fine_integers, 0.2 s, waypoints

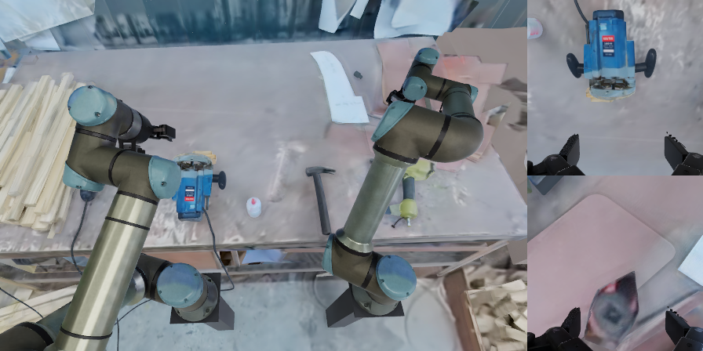R 705 -540 96, 0 0 -100, 84 55 0, 87. L 366 366 422, 47 -1 -88, 1 100 0, 88. Camera -188 49 1080, 53 1 -85, -3 -100 -3
70471,-54046,9593,14908,27627,-10,8737,36633,36645,42206,183,26492,-72,8758

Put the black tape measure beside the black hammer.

70826,-55657,8993,15229,27484,-21,8720,36635,36646,42209,182,26491,-71,8760
